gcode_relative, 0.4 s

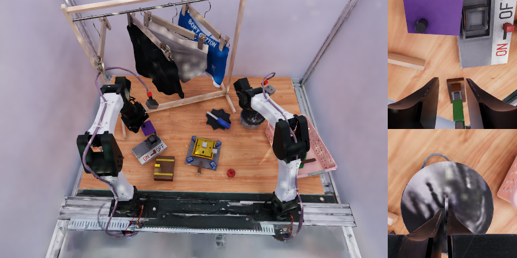R 454 -241 93, 44 -54 -72, -76 -65 3, 4. L 324 318 144, 12 -23 -97, -82 -57 3, 33. Camera -165 40 956, 51 2 -86, 2 -100 -1

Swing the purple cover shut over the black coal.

T1 G91 G1 X-0.3 Y-0.3 Z-0.2 A0.2 B-0.4 C-0.1 S0.0
T2 G91 G1 X18.7 Y1.8 Z-15.1 A-0.4 B-0.4 C-7.1 S32.1
